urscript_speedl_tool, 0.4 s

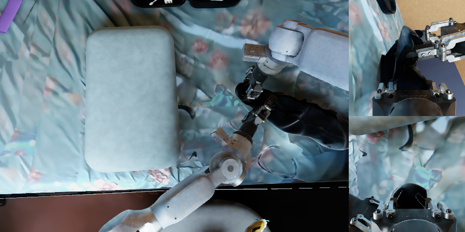R 236 921 334, -16 98 -12, 9 14 99, 49. L 314 928 317, 56 22 80, 33 -94 3, 53. Camera 1092, 0 96 27, 100 0 0

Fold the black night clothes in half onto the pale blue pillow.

speedl(in_tool([0.000, -0.001, 0.000, 0.00, 0.00, 0.00]), a=5) # right
rq_move(76) # right
speedl(in_tool([0.001, -0.004, 0.000, 0.00, 0.00, 0.00]), a=5) # left
rq_move(221) # left
